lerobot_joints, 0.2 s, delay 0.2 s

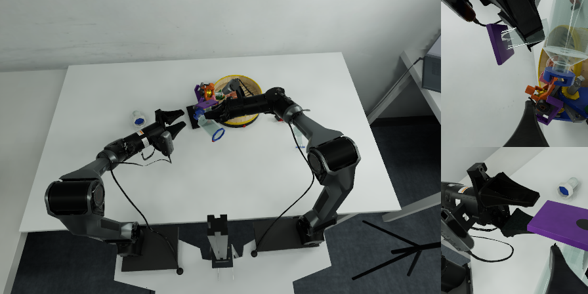R joints 18 102 -73 78 58 -72, 344 14 231, 11 91 -39, 81 -31 -50, 22. L joints -1 87 -36 68 -59 40, 342 110 211, 57 -80 -16, -22 4 -98, 47. Camera -144 -4 924, 46 -1 -89, -6 -100 -1
{"right_j1.pos": 17.9, "right_j2.pos": 101.9, "right_j3.pos": -73.4, "right_j4.pos": 78.2, "right_j5.pos": 57.9, "right_j6.pos": -72.4, "right_grip.pos": 22, "left_j1.pos": -1.1, "left_j2.pos": 86.8, "left_j3.pos": -36.3, "left_j4.pos": 67.6, "left_j5.pos": -58.9, "left_j6.pos": 40.4, "left_grip.pos": 47}

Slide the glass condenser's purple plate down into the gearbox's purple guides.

{"right_j1.pos": 18.9, "right_j2.pos": 107.8, "right_j3.pos": -84.6, "right_j4.pos": 70.3, "right_j5.pos": 58.1, "right_j6.pos": -43.3, "right_grip.pos": 8, "left_j1.pos": 3.3, "left_j2.pos": 89.0, "left_j3.pos": -39.1, "left_j4.pos": 69.5, "left_j5.pos": -61.2, "left_j6.pos": 20.9, "left_grip.pos": 48}
